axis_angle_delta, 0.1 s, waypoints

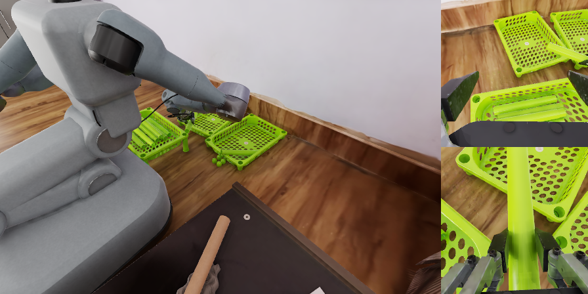R 410 53 171, 50 25 -83, 59 -80 11, 29. L 304 325 381, 79 -23 -57, -28 -96 -1, 101. Camera -249 -723 866, 58 49 -66, 64 -77 0

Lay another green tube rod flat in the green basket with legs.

right position: -1.4 3.0 -0.1; rotation: 0.15 -0.07 0.99 7.1; gripper: 0.0
